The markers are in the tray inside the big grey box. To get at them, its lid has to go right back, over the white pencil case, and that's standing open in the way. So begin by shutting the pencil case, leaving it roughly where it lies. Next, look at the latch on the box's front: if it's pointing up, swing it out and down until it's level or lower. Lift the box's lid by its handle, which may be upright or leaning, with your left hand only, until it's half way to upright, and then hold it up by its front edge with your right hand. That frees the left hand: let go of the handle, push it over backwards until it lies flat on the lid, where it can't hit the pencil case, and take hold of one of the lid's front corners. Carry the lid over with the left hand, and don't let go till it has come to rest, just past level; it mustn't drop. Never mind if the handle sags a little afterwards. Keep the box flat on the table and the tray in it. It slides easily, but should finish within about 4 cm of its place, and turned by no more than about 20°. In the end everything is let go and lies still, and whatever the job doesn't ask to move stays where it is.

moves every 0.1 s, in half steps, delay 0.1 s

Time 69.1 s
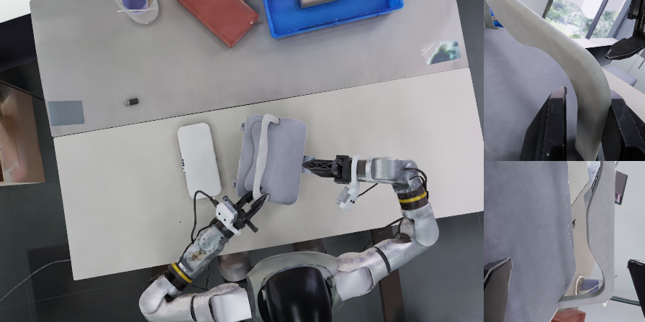C588 R541781256410543506459411517064e604772220 L518787240569495572565461435015e454785175

R491472537 L488472500499500486495
R491472537500502498500 L476458503497500478495
R491472537 L466448505498500472504
R489474537502502498500 L457448509499500467500
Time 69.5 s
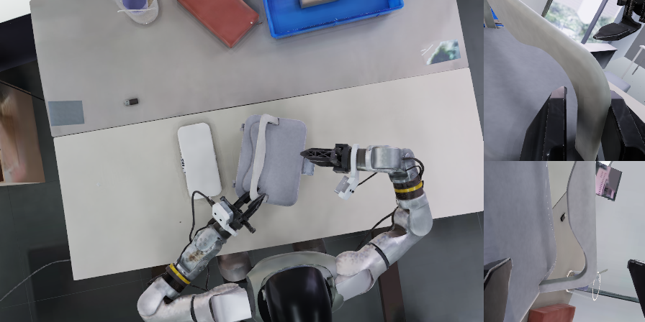C588 R539774262410542507459410516064e600771226 L516784240569493572562455436015e453783174

R487474537502500500500 L447446511499498465500
R483476538506500499500 L442452514499498465500
R481476537510502500500 L440458515499496467500
R479476535512502500500 L444468514500496471500
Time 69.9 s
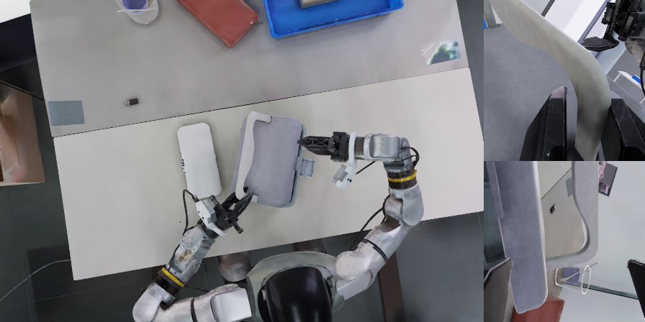C588 R536768269409541509460409513064e595770232 L508777240567483572552443437015e452777172

R479480537513502495500 L446472513501496475500
R463498528509502496500 L464480512503496485500
R455520520505502495500 L477486509503496493500e505512493
R451530512501502494500 L489490506e505518493
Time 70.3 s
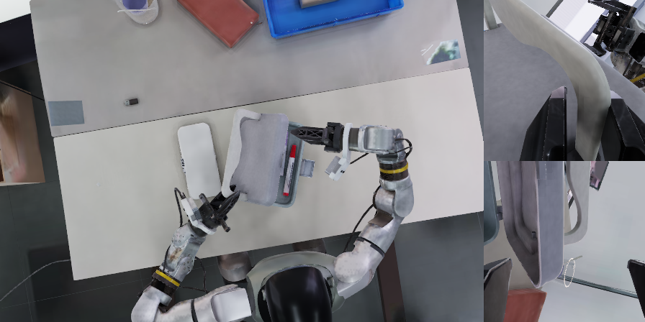C588 R531765274409539512462408507064e589768237 L502774241564475573545436438015e452775171

R467522507 L491492504
R472516504 L493492506
R472512502 L493492504
R470512502 L495494503
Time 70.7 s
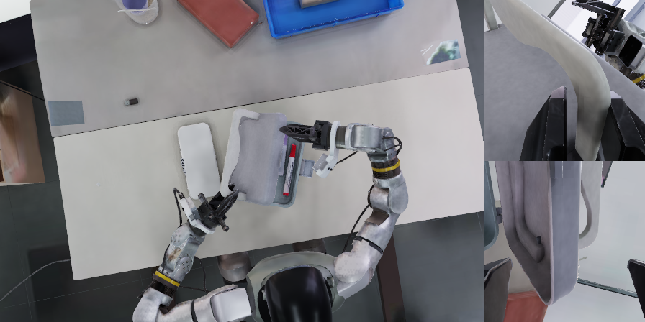C588 R526768275409540513460409509064e587770238 L501774242564475573545435439015e452777170

R474510501 L496494503e505516495
R476508501 L498496500e505518495
R476508501
R476508501
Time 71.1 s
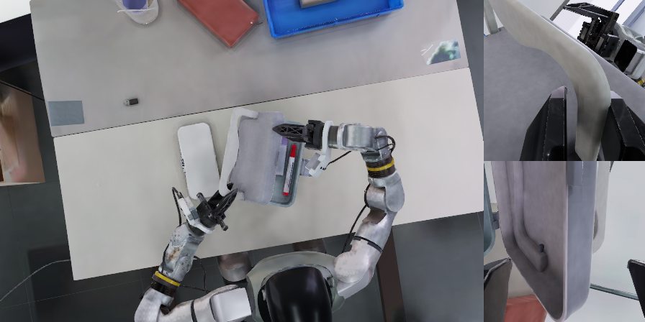C588 R523770276410541513460409509064e585771239 L500773242563474574546436439015e453779169

R478506501
R484504501
R488502500 Le505516497
R492500500 Le505514497
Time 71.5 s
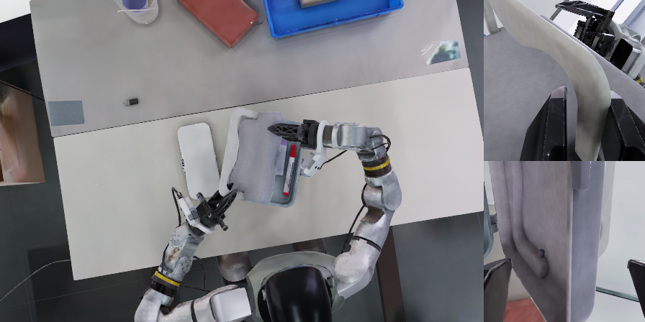C588 R521771276410541513460409509064e584772239 L500773242563474573546436438015e453779169

R491498498
R491498498
R491498498
R494500499
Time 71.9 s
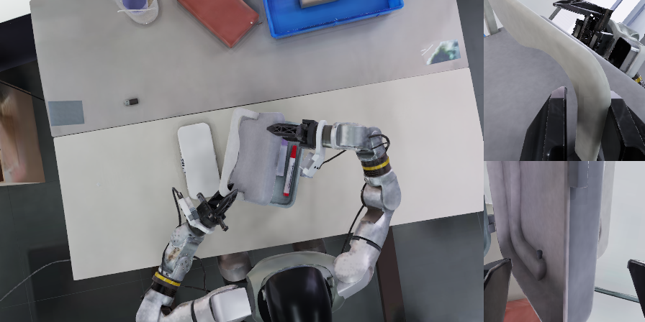C588 R520771276410541513460409509064e584772239 L500773242563474573546436438015e453780169

hold
hold
hold
hold
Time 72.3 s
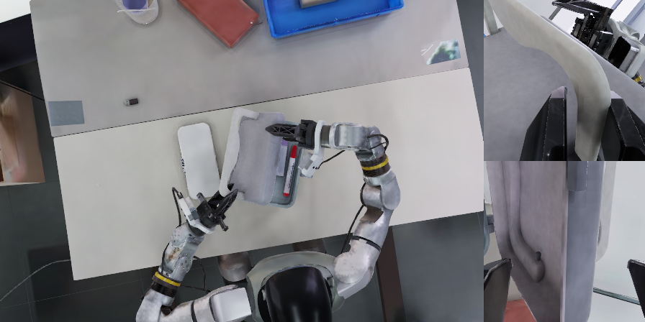C588 R520771276410542513459409508064e583771240 L500773242563474573546436438015e453780169

R497498496502502498460
R494496493501506494460
R496496493499506496463
R502500498497504496483
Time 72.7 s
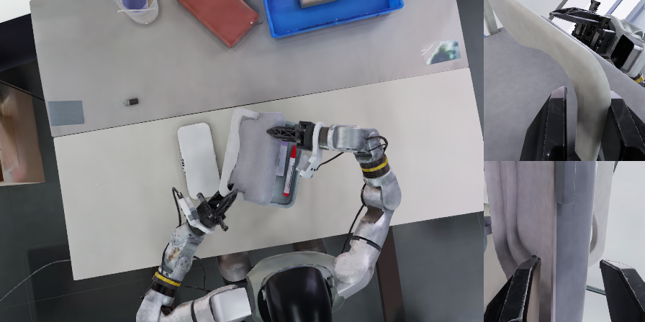C588 R519770275411543514458410507026e584771240 L500773242563474573546436438015e453780169

R502504502498502498494
R504504501500500498494
R504504501500500498494
R504504501500502498504
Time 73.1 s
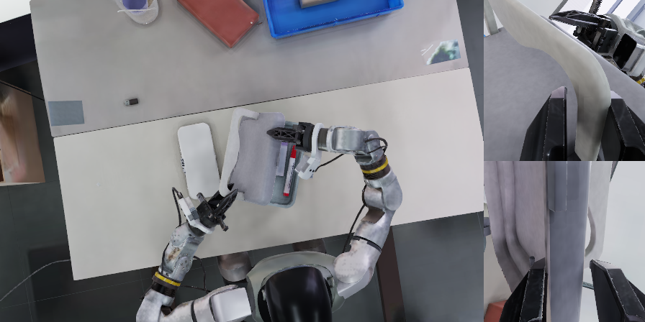C588 R518770275411543515458410508020e584771239 L500773242563474573546436438015e453780169

R504504501
R504504499
R502504502
R502504502
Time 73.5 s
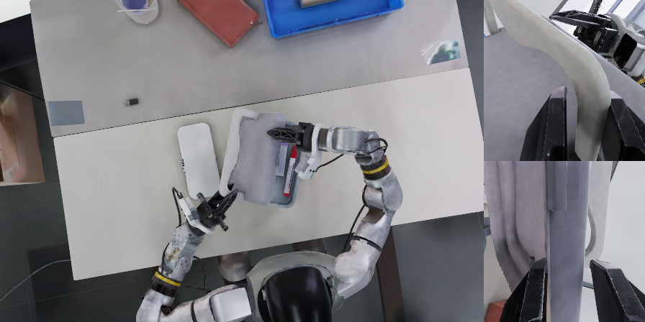C588 R518770275411543515458410508020e584771239 L500773242563474573546436438015e453780169

hold
hold
L500500500500500500540
L498500500500500500540
L500504502498500500539
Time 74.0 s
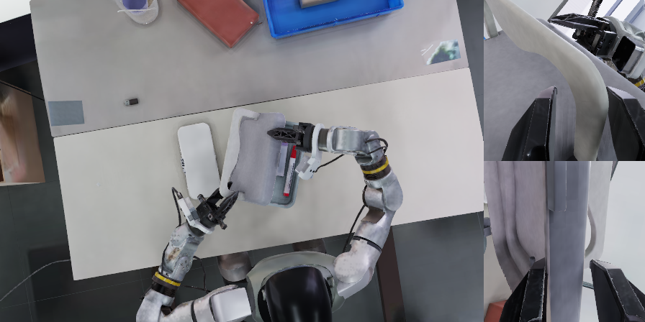C588 R519770275411543515458410508020e584771239 L500772242563473573546437438036e453781169

L500504502498500500520
L500504502498500500507
L500506500
hold
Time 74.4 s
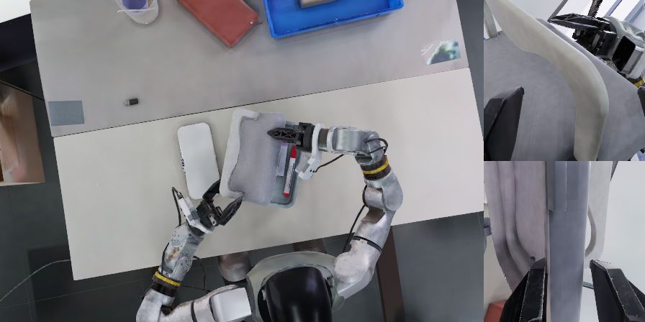C588 R519770275411543515458410508020e584771239 L500772242563473573546437438065e453781169

hold
hold
hold
L483520516502500502500
L467540529503500505500
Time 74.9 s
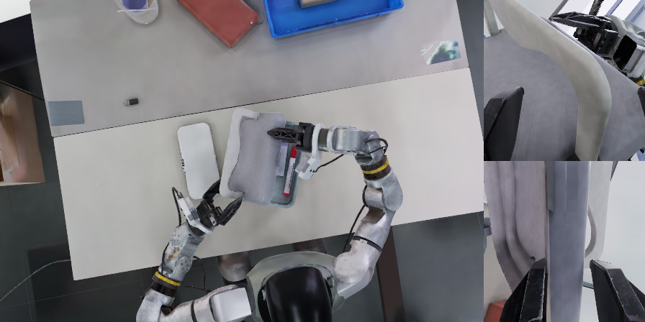C588 R519770275411543515458410508020e584771239 L500773242563474573546436438065e453781169

L469540527501500506500
L469544517505498515500
L467542509511498524500e507518503
L471552508515496534500
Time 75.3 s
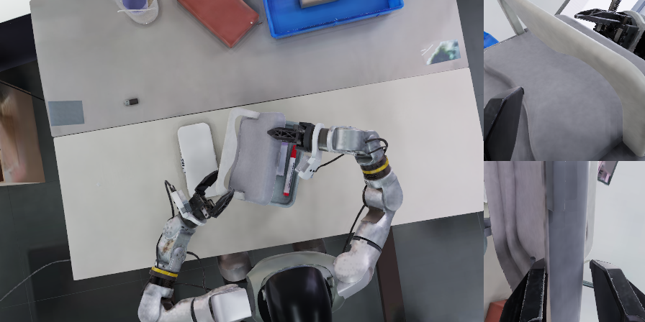C588 R519770275411543515458410509020e584771239 L495780246564474572549441436065e454784172

L481554506518496535500
L493544504517496531500
L504536499513498524500
L510528498510500518500
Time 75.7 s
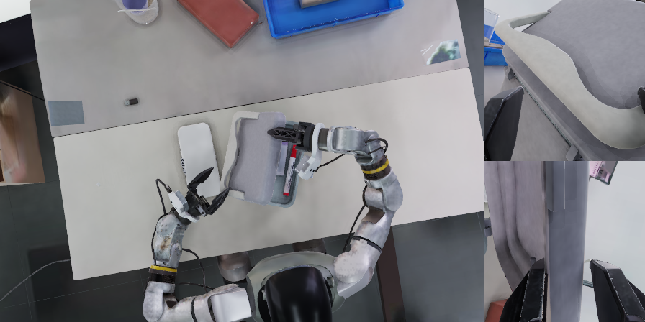C588 R519770275411543515458410509020e584771239 L492789247566480572559456433065e456788172

L514522497510500516500
L503502487519492521500
L493486475526488525500
L503476456530486528500
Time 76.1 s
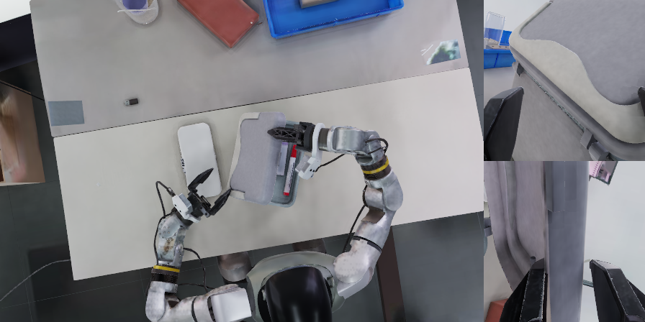C588 R519770275411543515458410509020e585771239 L492792247566481573565466432065e457790172

L517466452537484529500
L526458450541484528500
L529456451543484530500
L533458462541484528500
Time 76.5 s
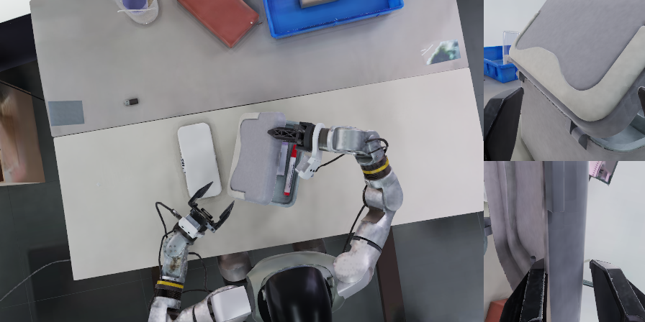C588 R519770275411543515458410509020e585771239 L494790237561479576577491436065e459788162

L536460474541484528500
L539462482541484528500
L539468484539484529500
L542470485537484529500
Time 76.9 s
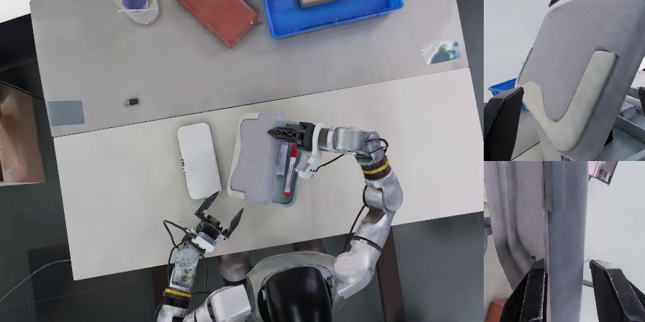C588 R519770275411543515458410509020e585771239 L499786234557473578582514445065e462790157

L542470485534484528500
L542472485534482528500
L542472485534482528500
L545472493532484526500
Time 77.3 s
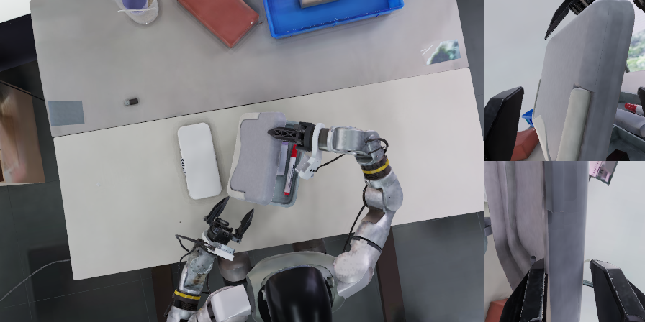C588 R519770275411543515458410509020e585771239 L506781232553465577583541462065e467795156

L551470498532486526500
L545472509520492516500
L536480515509498506500
L526486519
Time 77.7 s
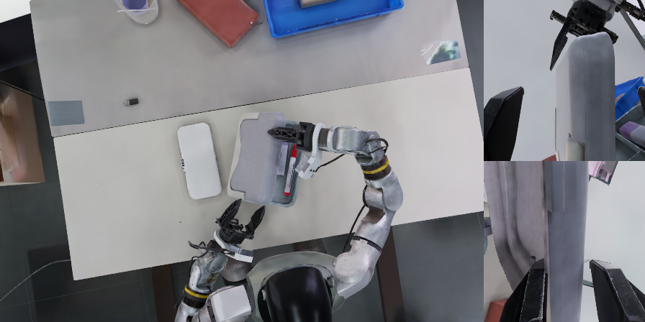C588 R519770275411543515458410509020e585771239 L512776234551459575579558478065e472800158

L522490516
L520492510e514518518
L518492507e515516515
L518490507
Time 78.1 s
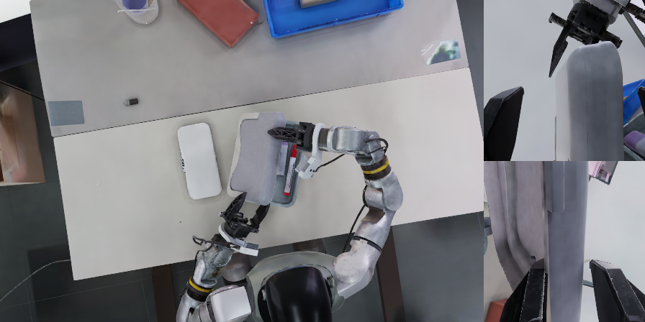C588 R519770275411543515458410509020e585771239 L514775237551459576579558478065e473803163

L518490507
L518490507
L515492501
L512494498
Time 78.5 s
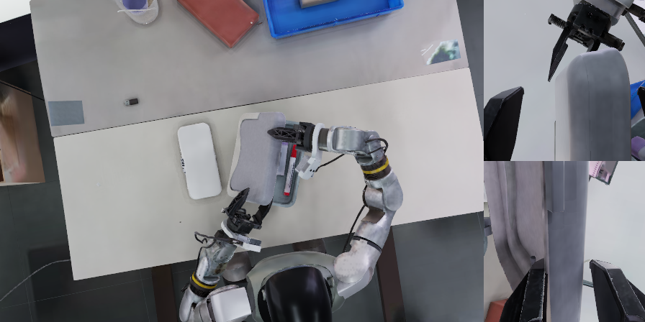C588 R519770275411543515458410509020e585771239 L516774240551459576579558478065e474805166

L511496494
L509494494
L509494492
L509494492
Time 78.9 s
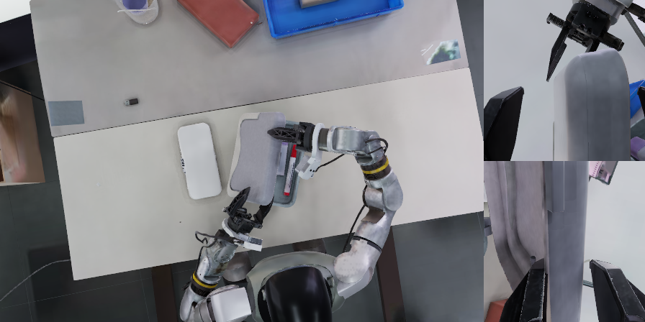C588 R519770275411543515458410509020e584771239 L517774240551460576579558478065e474806167

L507496494
L504498497
hold
hold
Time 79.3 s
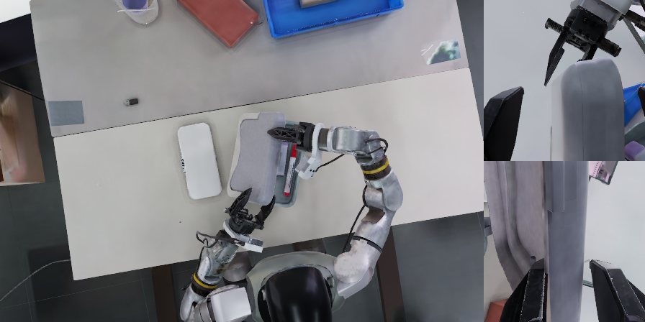C588 R519770275411543515458410509020e584771239 L517773240552459575579557477065e474806167

hold
L502502498500500502460
L502504498501498504460
L500504500501498504469
L500502500500498502488
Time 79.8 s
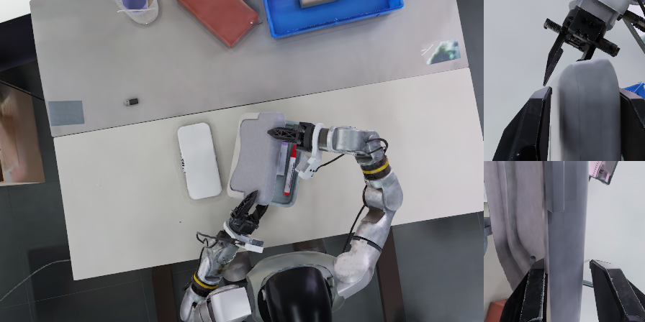C588 R519770275411543515458410509020e584771239 L517774239552459575579558478029e474806166

L502504500498502502494
L502504500498502502495
L502504500498502502495
R500500500500500500540 L502502500498500502505
R500498500500500500540
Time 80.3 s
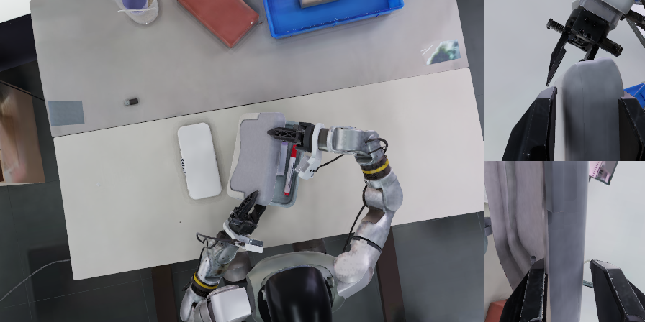C588 R519771275412544515457410508026e584771239 L517773239552459575578558478026e474806166

R500492500499500504533
R500490502499500504513
R500490502
R500492500
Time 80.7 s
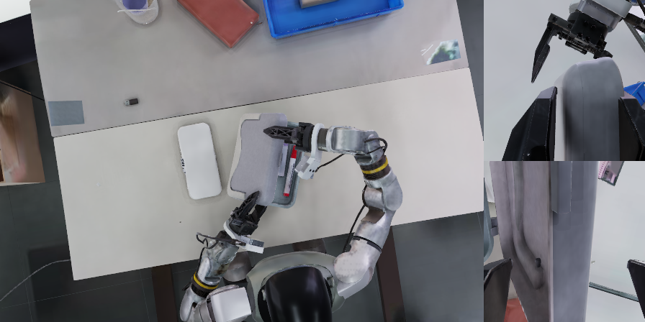C588 R519772275412545515456411509064e584771239 L518774239552460575578558477026e474806166

R500492498
R500494498
R523484495
R549474492
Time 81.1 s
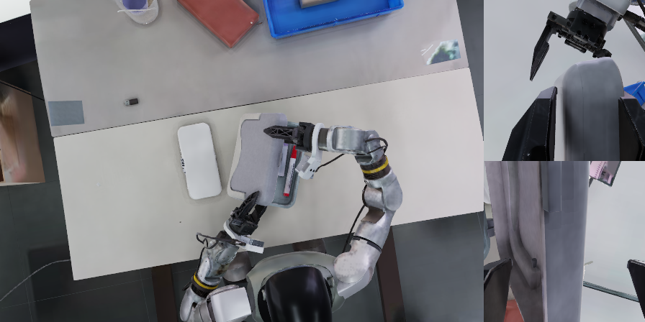C588 R519771275411544514457410509064e584771239 L518774239552460575578558477026e474806166

R563470491496504503500
R564476493491506506500
R553488497486510509500 L488496502498500490500
R541494502484512511500 L478490504498500482500
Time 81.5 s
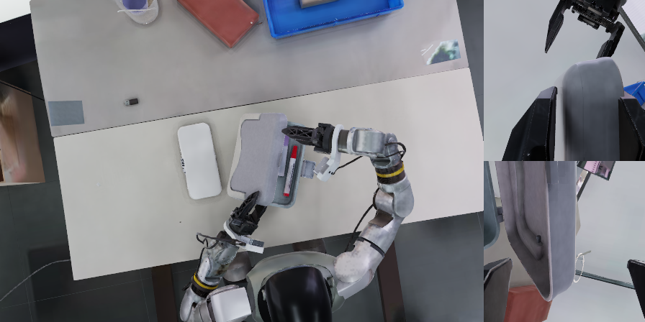C588 R529766274411542516459410512064e590769236 L518774239552460575578558477026e474806166

R534500505480514510500 L461484508495500466500
R532498506480514512500 L451480510493500457500
R521500504487510507500 L441480512492500451500
R511500502495506503500 L439484513492500451500
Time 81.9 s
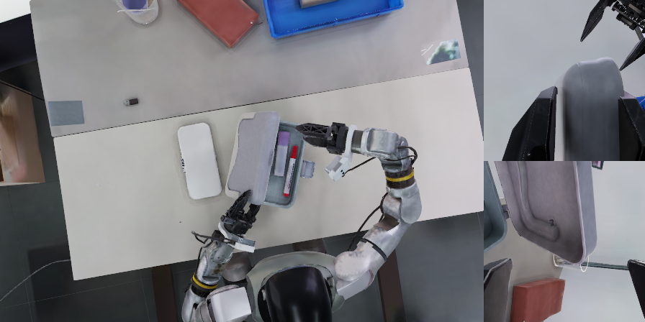C588 R535765275410539519466409525064e594769233 L512771240544453576587542476026e476806165

L437488511490500453500
R504502501 L435492511490500453500
R504506501 L435498511490498451500
R504506501 L433502514492498451500
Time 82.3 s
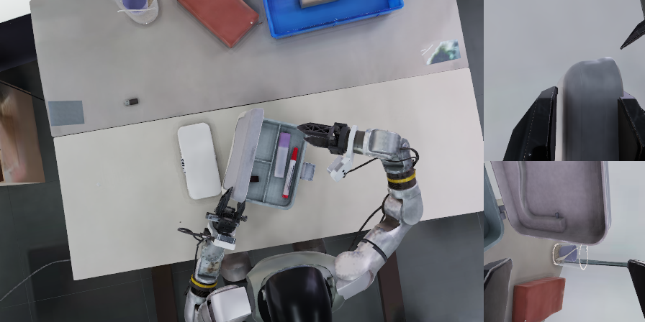C588 R536765275409538519468409526064e595769232 L503768242530446579595515474025e477806164

R502504502 L433508514492498451500
L435512513490500453500
L437518513490500453500
L439522513490500453500
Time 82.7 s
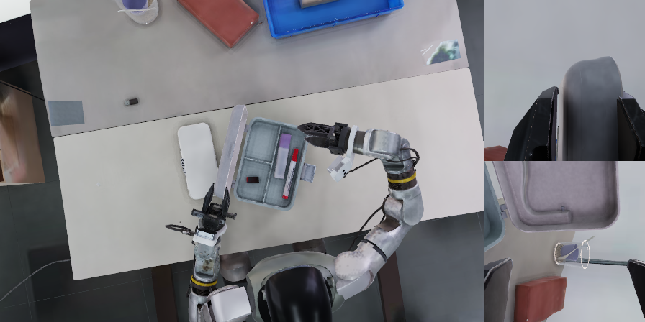C588 R536765275410538520468409527064e595769232 L493768244513444581596486475025e479807164

L439528511490500451500
L441532510490500451500
L445536511490500451500
L447540511490500453500
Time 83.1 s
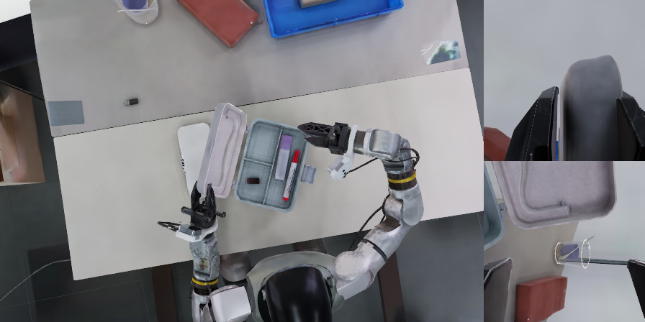C588 R536765275410538520468409527064e595769232 L483771245497446584588458476024e481808164

L451542510490500453500
L453544508490500453500
L457546507490500453500
L458550507490500453500
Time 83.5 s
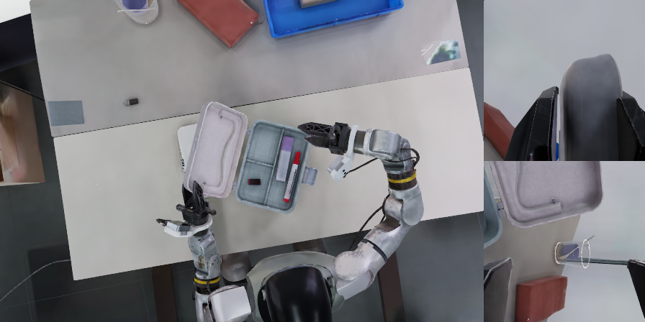C588 R536765275410538520468409527064e595769232 L475777247483453587572434479025e484809163

L462552506490500453500
L465556507490500453500
L471558506490500453500
L473560506490498453500
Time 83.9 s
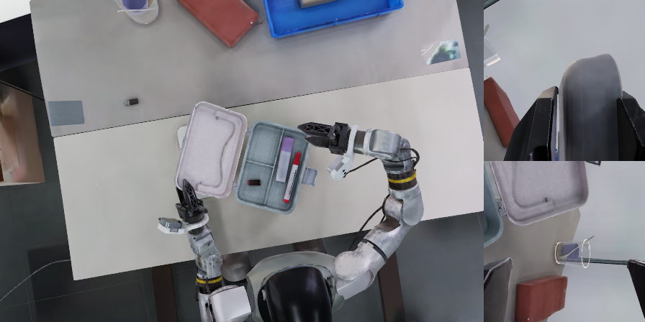C588 R536765275410538520468409527064e595769232 L469784248473463589554418482025e486809163

L476560503490498453500
L480562502490498453500
L484564501490500453500
L488560500491500457500
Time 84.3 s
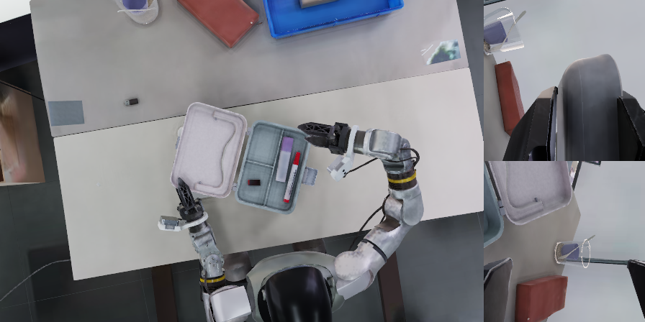C588 R536765275410538520467409527064e595769232 L465794248463478590525404487025e489810163

L492544500492500471500
L494538499493498475500
L496534499493498477500
L498534498495498477500
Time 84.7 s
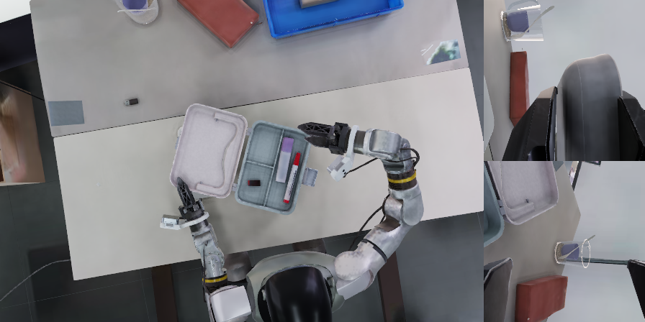C588 R536765275410538520467409527064e595769232 L464801249461488591506401490026e491810163

L498530498496498480500e523504503
L498524498495498485500e523504503
L498522498495498487500
L498520498496498489500
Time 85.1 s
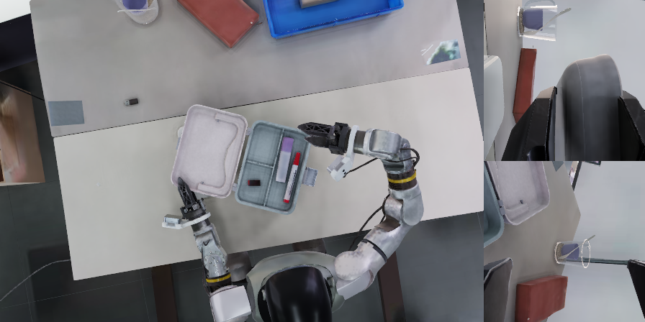C588 R536765275410538520467409527064e595769232 L464805249459495591495400492026e495810163

L497522496495498487500
L497520496495498487500
L497516496496498493500e515502503
L496510499e515502503
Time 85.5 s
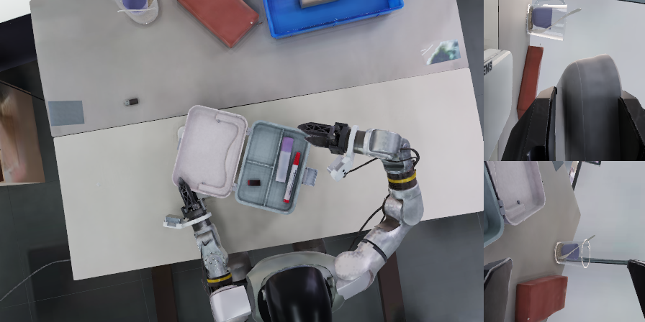C588 R536765275410538520467409527064e595769232 L465808249459499591488401494026e496811163

L496506499
L498504498
L496504499
L496504499
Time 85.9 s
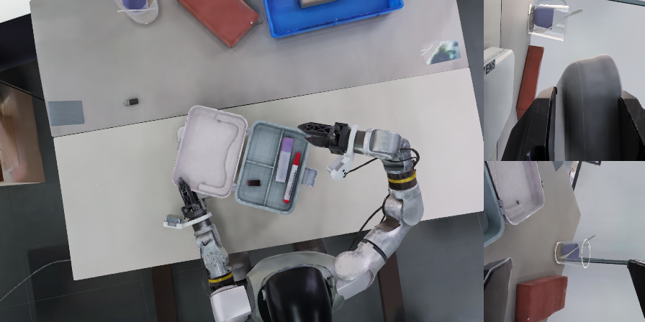C588 R536765275410538520467409527064e595769232 L465808249459499591487401493026e497811164

L496506499
L496506499
L496504499
L496504499
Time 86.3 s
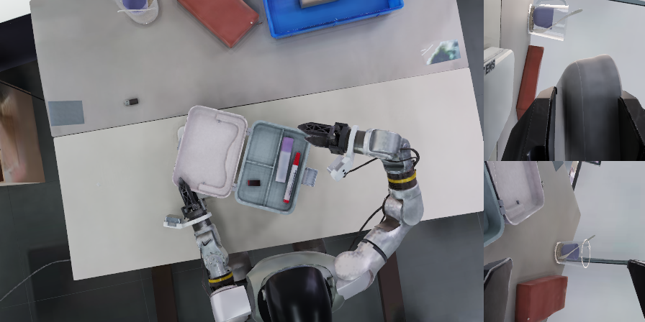C588 R536765275410538520467409527064e595769232 L465808249459499591487401493026e497811164

L496506499
L496506499
L496506499
L496506499
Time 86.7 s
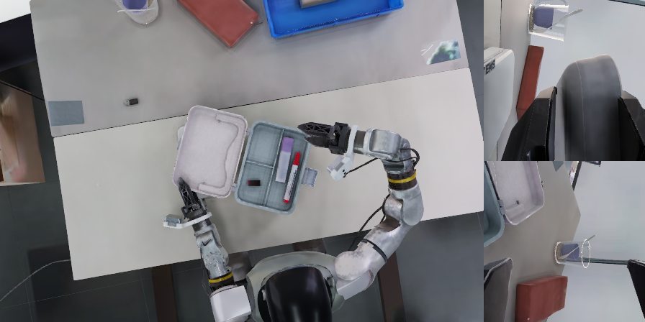C588 R536765275410538520467409527064e595769232 L465808249459499591487401493026e497811164

L496504499
L496506499
L496506499
L496504499
